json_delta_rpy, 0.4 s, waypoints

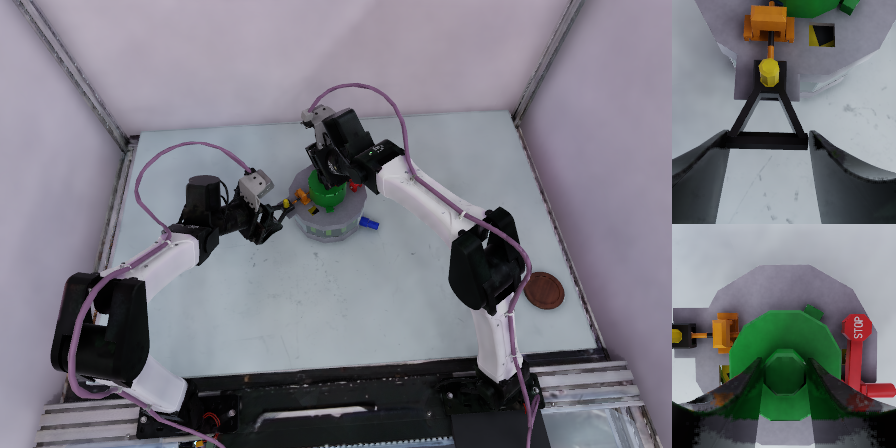R 469 -2 168, 60 42 -68, 56 -83 -1, 28. L 400 133 110, 52 -70 -49, -80 -60 0, 55. Camera -91 5 923, 49 -2 -87, -7 -100 -1

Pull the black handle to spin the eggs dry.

{"right": {"position": {"x": -19.5, "y": -8.2, "z": -20.9}, "rotation": {"roll": -3.0, "pitch": 5.5, "yaw": -0.1}, "grip": 0.19}, "left": {"position": {"x": -45.7, "y": 66.2, "z": 3.9}, "rotation": {"roll": 0.3, "pitch": 0.1, "yaw": -0.1}, "grip": 0.53}}
